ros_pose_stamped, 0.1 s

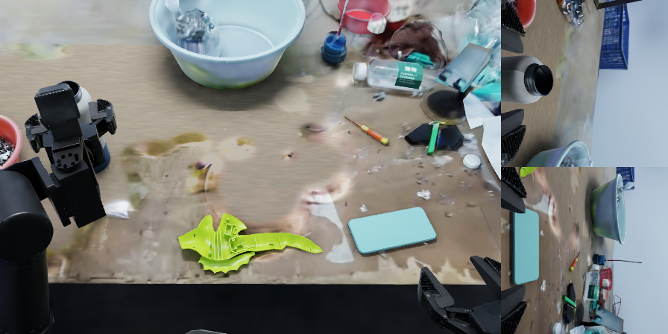R 375 -346 119, 94 23 -25, 23 -97 -2, 82. L 609 304 227, 90 33 -29, 34 -94 0, 67. Camera 1 7 863, 60 -3 -80, -1 -100 3
right_pose: {position: {x: 0.3749, y: -0.3459, z: 0.1191}, orientation: {x: -0.786, y: -0.088, z: -0.607, w: 0.079}}
right_gripper: {position: 0.0824}
left_pose: {position: {x: 0.6091, y: 0.3037, z: 0.2268}, orientation: {x: -0.790, y: -0.140, z: -0.588, w: 0.104}}
left_gripper: {position: 0.0671}

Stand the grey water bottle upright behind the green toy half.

left_pose: {position: {x: 0.6251, y: 0.3098, z: 0.2200}, orientation: {x: -0.790, y: -0.139, z: -0.588, w: 0.104}}
left_gripper: {position: 0.0823}
